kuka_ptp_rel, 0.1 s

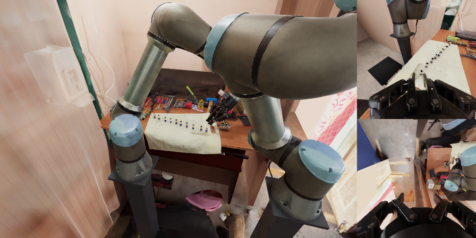R joints 45 -126 110 -95 -71 -40, 374 -376 432, 46 0 -89, 2 100 1, 88. L joints 33 -58 92 -78 -90 1, 347 24 70, -38 60 -70, 84 54 1, 25. Camera -434 2 600, 80 20 -56, 24 -97 -1

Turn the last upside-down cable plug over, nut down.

L: PTP_REL {A1 -0.11, A2 0.07, A3 -0.15, A4 0.07, A5 -0.07, A6 -0.07}
L: GRIP(24.2)
